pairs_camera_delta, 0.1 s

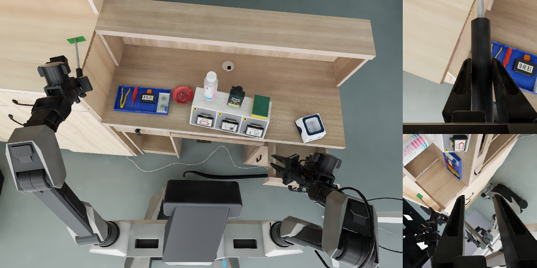R 263 97 826, -57 -34 75, 0 91 42, 29. L -429 -188 806, -19 -50 84, 97 -24 8, 20. Camera 1018, 1 -33 -94

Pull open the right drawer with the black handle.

R: position x=-32 y=-18 z=-13 rotation rx=+3.5 ry=-2.9 rz=-2.9 grip=+3 | L: position x=-37 y=-12 z=+6 rotation rx=+2.2 ry=-1.5 rz=-1.5 grip=-20
